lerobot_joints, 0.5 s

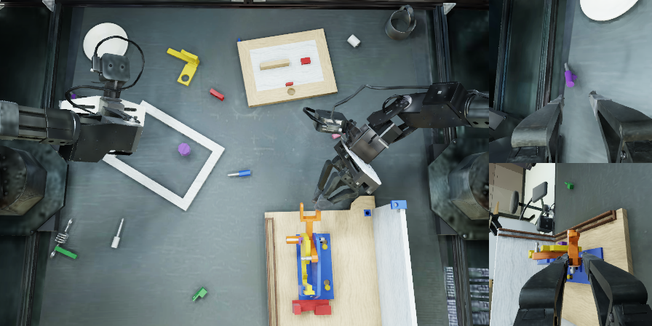R joints -27 -2 56 91 59 -76, -40 -129 121, -63 66 -42, 57 3 -82, 13. L joints 11 7 45 -142 -77 81, 158 321 66, 50 55 -66, 14 -81 -57, 27. Camera -122 3 857, 20 0 -98, 1 -100 0
{"right_j1.pos": -27.4, "right_j2.pos": -2.0, "right_j3.pos": 56.0, "right_j4.pos": 90.7, "right_j5.pos": 58.9, "right_j6.pos": -76.2, "right_grip.pos": 21, "left_j1.pos": 10.8, "left_j2.pos": 7.4, "left_j3.pos": 44.7, "left_j4.pos": -142.0, "left_j5.pos": -76.8, "left_j6.pos": 80.6, "left_grip.pos": 44}

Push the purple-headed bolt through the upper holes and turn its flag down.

{"right_j1.pos": -27.4, "right_j2.pos": -2.0, "right_j3.pos": 56.0, "right_j4.pos": 90.7, "right_j5.pos": 58.9, "right_j6.pos": -76.2, "right_grip.pos": 11, "left_j1.pos": 11.0, "left_j2.pos": 8.7, "left_j3.pos": 45.5, "left_j4.pos": -141.8, "left_j5.pos": -77.0, "left_j6.pos": 80.1, "left_grip.pos": 45}
